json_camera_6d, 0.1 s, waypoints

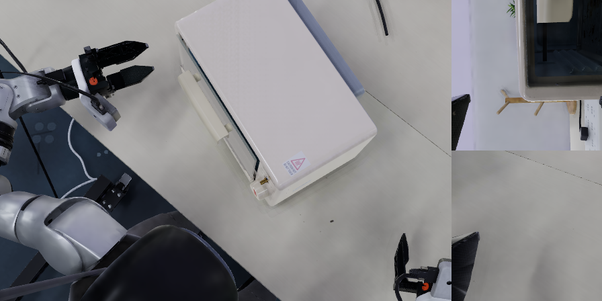R 324 147 832, 14 -80 59, 99 13 -7, 82. L -126 -140 816, 94 -32 11, -4 23 97, 82. Camera 919, 0 -26 -97
{"right": {"position": [0.324, 0.147, 0.832], "rotation": [0.022, -0.592, -0.806, 0.990, 0.128, -0.067], "gripper": 0.082}, "left": {"position": [-0.126, -0.140, 0.816], "rotation": [0.339, 0.918, -0.207, -0.037, 0.233, 0.972], "gripper": 0.082}}

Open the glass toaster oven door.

{"right": {"position": [0.324, 0.147, 0.832], "rotation": [0.022, -0.592, -0.806, 0.990, 0.128, -0.067], "gripper": 0.082}, "left": {"position": [-0.125, -0.086, 0.811], "rotation": [0.129, 0.956, -0.264, -0.003, 0.267, 0.964], "gripper": 0.082}}
